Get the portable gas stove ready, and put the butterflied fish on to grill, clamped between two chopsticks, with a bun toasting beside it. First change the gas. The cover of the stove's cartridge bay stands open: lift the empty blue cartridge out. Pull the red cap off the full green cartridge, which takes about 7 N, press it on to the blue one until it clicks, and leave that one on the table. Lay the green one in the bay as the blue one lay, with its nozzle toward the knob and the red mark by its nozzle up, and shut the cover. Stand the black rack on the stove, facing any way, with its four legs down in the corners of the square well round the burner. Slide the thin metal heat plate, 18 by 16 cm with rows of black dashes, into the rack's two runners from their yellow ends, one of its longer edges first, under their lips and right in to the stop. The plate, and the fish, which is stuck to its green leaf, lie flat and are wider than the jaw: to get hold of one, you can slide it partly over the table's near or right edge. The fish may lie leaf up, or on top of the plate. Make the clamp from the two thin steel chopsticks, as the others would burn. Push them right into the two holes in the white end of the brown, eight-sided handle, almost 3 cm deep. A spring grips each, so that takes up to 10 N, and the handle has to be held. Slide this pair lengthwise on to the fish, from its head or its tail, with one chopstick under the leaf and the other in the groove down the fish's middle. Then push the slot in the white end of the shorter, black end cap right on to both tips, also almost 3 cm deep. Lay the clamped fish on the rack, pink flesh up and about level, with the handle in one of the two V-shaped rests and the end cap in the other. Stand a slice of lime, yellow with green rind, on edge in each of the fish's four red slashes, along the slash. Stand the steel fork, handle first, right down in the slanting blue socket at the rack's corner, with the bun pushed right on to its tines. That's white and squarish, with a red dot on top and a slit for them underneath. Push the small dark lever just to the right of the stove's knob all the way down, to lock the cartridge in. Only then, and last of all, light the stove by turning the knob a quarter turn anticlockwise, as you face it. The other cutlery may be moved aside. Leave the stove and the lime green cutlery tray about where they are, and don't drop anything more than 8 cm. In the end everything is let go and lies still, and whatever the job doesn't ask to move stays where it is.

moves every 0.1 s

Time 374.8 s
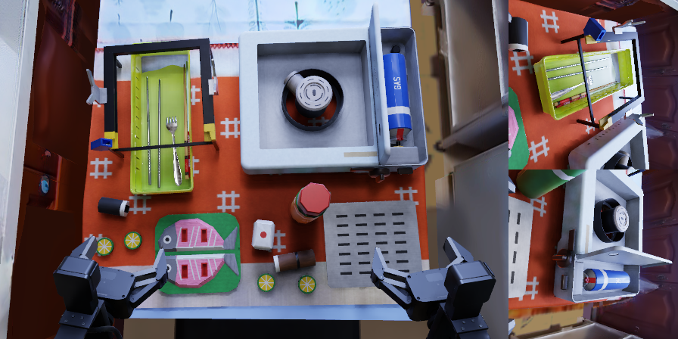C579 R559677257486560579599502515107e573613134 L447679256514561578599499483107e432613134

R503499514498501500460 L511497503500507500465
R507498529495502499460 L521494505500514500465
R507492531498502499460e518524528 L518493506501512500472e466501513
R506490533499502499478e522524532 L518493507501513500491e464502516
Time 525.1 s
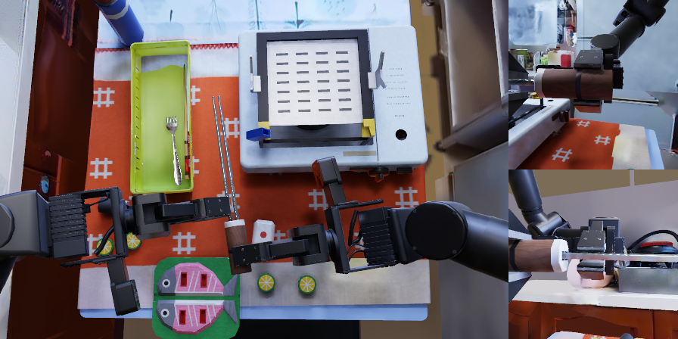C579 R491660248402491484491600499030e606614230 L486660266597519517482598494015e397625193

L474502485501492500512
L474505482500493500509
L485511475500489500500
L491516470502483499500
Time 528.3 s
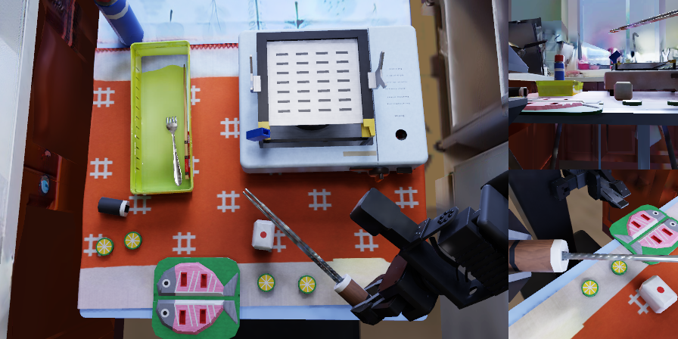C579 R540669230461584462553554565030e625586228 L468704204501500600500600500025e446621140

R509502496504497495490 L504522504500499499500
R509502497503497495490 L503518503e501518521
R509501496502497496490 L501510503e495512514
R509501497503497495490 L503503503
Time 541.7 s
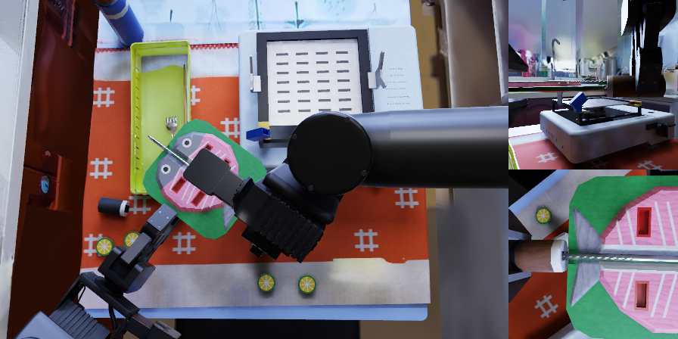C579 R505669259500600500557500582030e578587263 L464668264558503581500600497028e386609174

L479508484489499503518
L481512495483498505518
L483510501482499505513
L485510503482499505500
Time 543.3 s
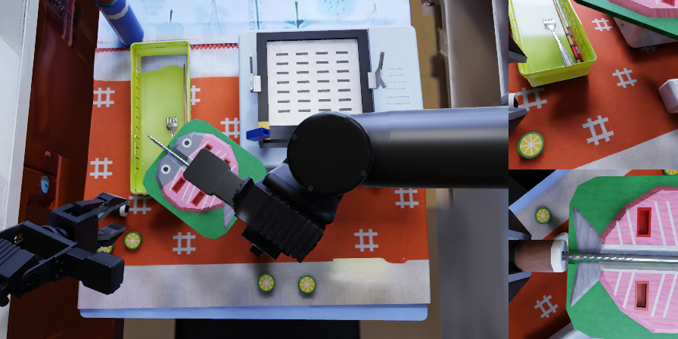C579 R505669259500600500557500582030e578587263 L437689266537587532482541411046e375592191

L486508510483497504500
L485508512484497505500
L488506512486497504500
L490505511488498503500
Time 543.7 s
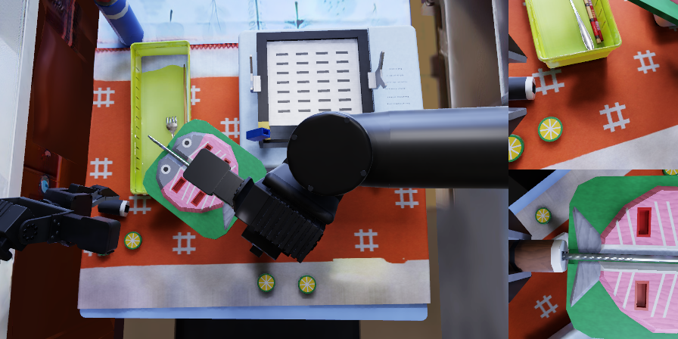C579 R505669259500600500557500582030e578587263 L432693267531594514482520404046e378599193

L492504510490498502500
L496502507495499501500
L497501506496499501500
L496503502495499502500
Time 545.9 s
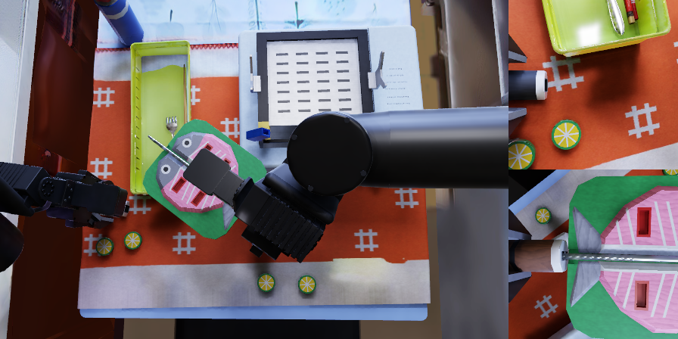C579 R505669259500600500557500582030e578587263 L427707270526596496484500401046e387613201

L500504501
L500504500
L500505501
L500505500
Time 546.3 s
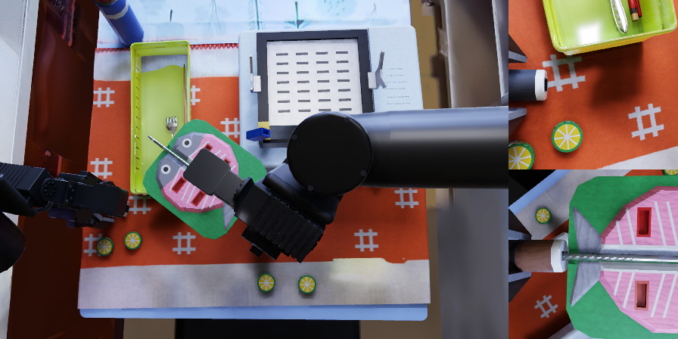C579 R505669259500600500557500582030e578587263 L427708270526596496484500401046e387614201

L501503501500500500460
L501501501500500500460
L500500500500500500465
L500500500500500500471
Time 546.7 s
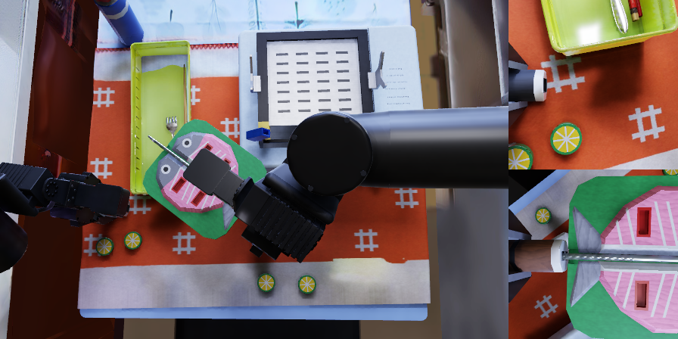C579 R505669259500600500557500582030e578587263 L427709270526596496484500401030e387613202

L500500500500500500471
L500500500500500500471
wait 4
L500477501
L500455502
L504448517501506500490
L508455527501511500490
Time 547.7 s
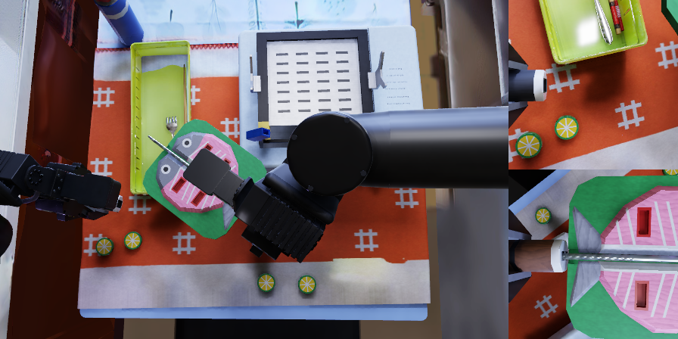C579 R505669259500600500557500582030e578587263 L428694273526596493479498402030e385609203

L514461542502514500490
L515465549502515500490
L518467552502516499490
L517466553502516499490
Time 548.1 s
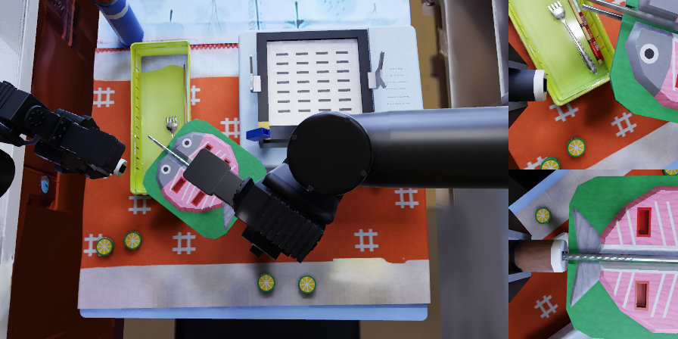C579 R505669259500600500557500582030e578587263 L434681289523596487457498410030e391611218

L519467551502515499490
L520467550502515499490
L518478529502509500490
L513488511
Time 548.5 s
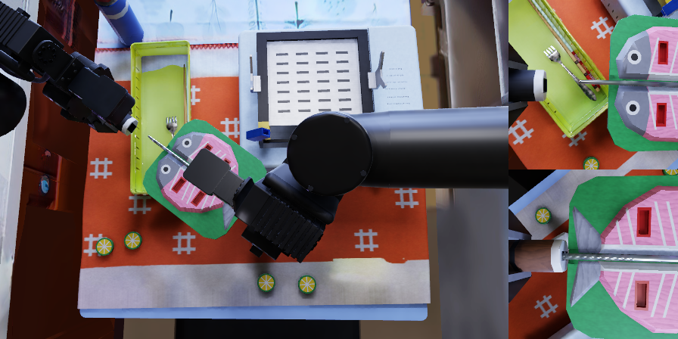C579 R505670259500600500557500582030e578587263 L440672303521597485443500418030e399611233

L508498497e495492502
L507500496e494491502
L504498497
L505498498
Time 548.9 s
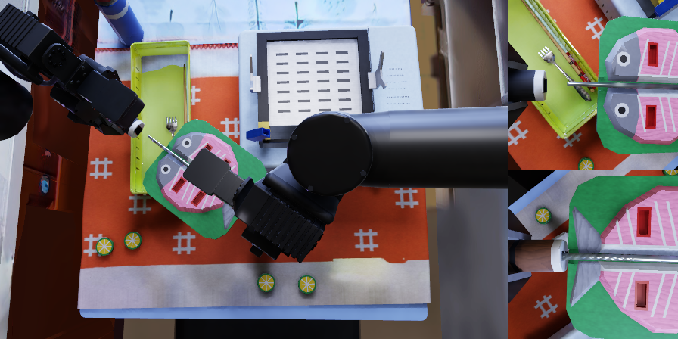C579 R505670259500600500557500582030e578587263 L443671302521597485443499418030e398609233

L506499497500501499490
L505500497
L504500498e497494502
L502500499e497494502
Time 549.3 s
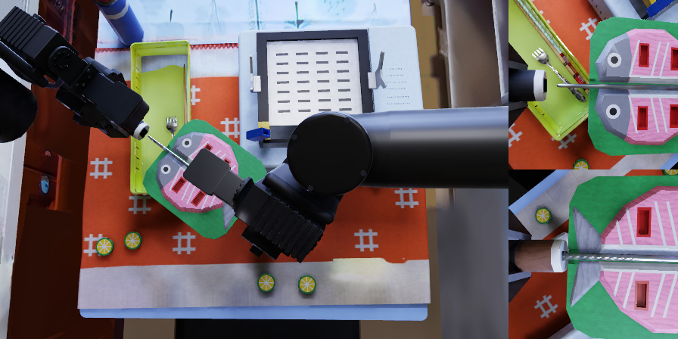C579 R505670259500600500557500582030e578587263 L445672301522596484443500418030e398608233

L498498500
hold
hold
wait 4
L502500499
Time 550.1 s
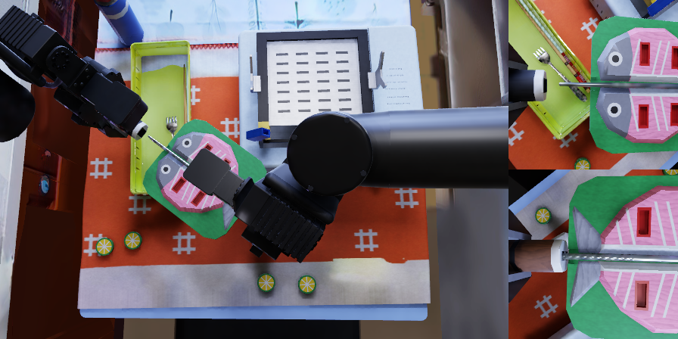C579 R505670259500600500557500582030e578587263 L445671301521596485443500418030e397608233

L504500498
L506500497
L505500497
L507501495
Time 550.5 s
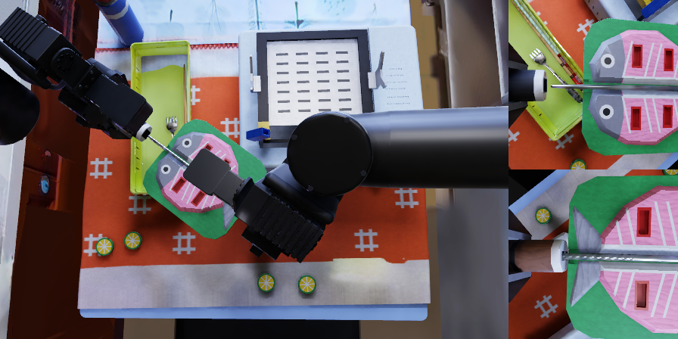C579 R505670259500600500557500582030e578587263 L447671300522596485443500418030e397608233

L508501494e496495500
L510501492e496494500
L509499492
L510499493
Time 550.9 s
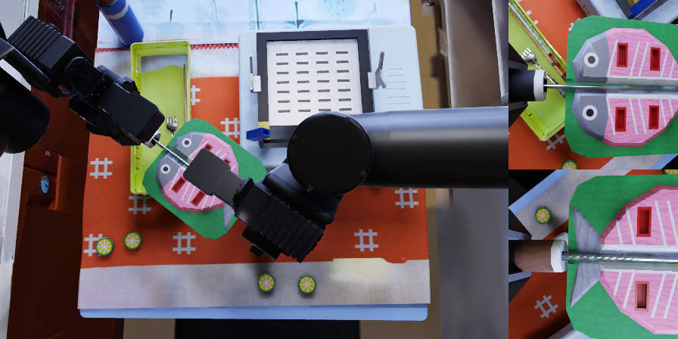C579 R505670259500600500557500582030e578587263 L450671298522596485443500418030e396607233

L509500493
L509500494
L507500495
L506501496
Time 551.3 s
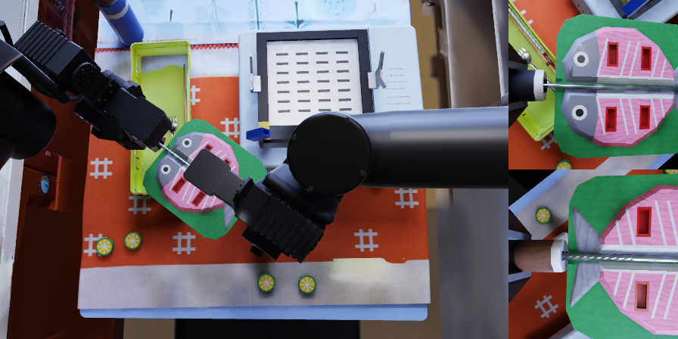C579 R505670259500600499557500582030e578587263 L452671296521597485443500418030e396607232

L507501495e498495502
L508501495e498495502
L507499496
L508499496
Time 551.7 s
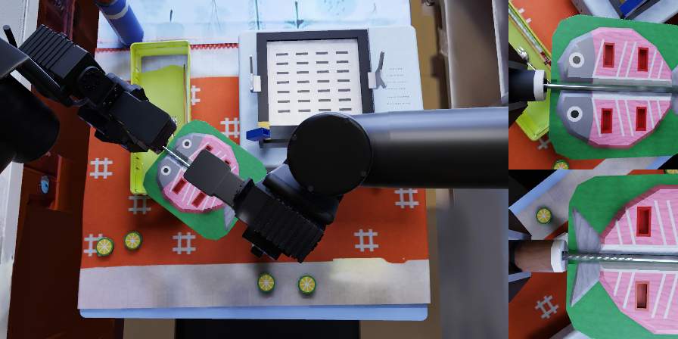C579 R505670259501600499557500582030e578587263 L453671295521597485444499417030e395606232

L507499496
L507499496
L507500496
L507500496
L507500496
L507500496
L507500496
L507500496
L509500495
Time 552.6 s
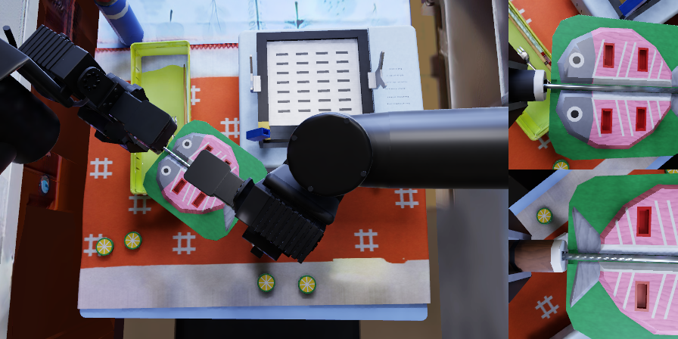C579 R505670259501600499557500582030e578587263 L453671295521597486444499417030e395606232

L511500493
L513500492
R499499502 L512500492499502498490
R498499502 L512500493499503498490
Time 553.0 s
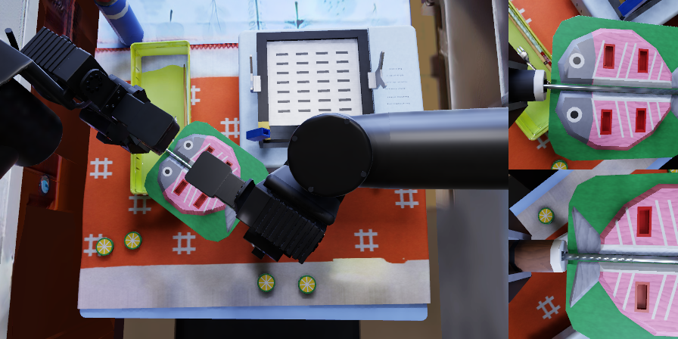C579 R506670258501600499557500582030e578588263 L454671295520597486445499417030e395606232

R497498503 L511500493499503498490
R497498503 L511500494499503498490
R497498503 L511500494499503498490
R497498503 L511500494499503498490
R497498503 L511500494499503498490
R497498503 L511500494499503498490
R497498503 L511500494499503498490
R497498503 L508500496499502499490
R497498503 L506500497
R497498503 L504500498
R497498503 L502500499500501499490
R498498503 L500500500
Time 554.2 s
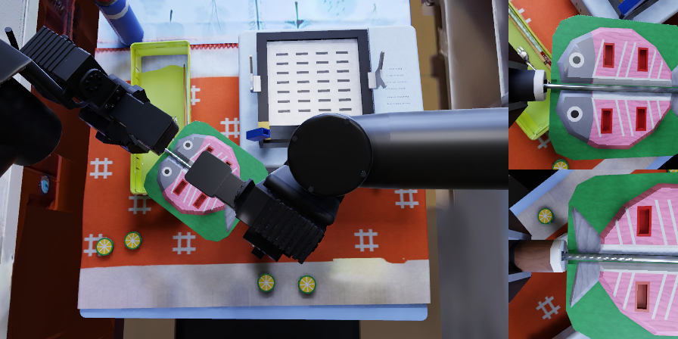C579 R506670258501600499557501582030e578588263 L454671295520597486444500417030e395606232

R498498503 L499500501500499500490
R499499502 L499500501
R499499502 L500500501500500500521
L500500500500501499521
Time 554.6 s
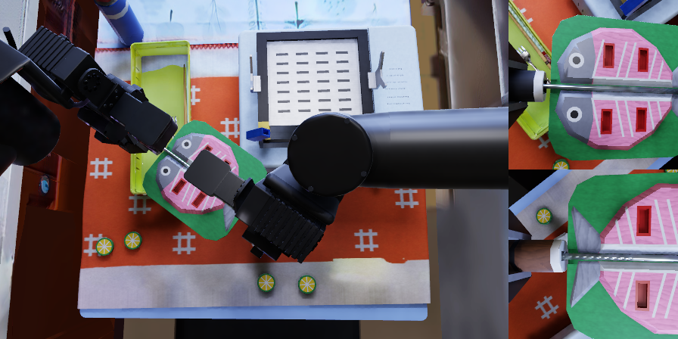C579 R505670259500600499557501582030e578588263 L453671295520597486444500417038e395606232

L501500500500500499518
L499500501500499500505
Le499496502
hold
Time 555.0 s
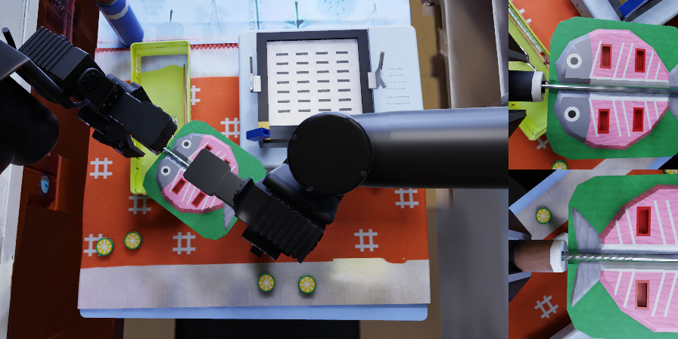C579 R505670259500600499557500582030e578587263 L453671295521597486445500417049e394605232

hold
hold
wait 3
L495487502500498499500
L489473505500495498500
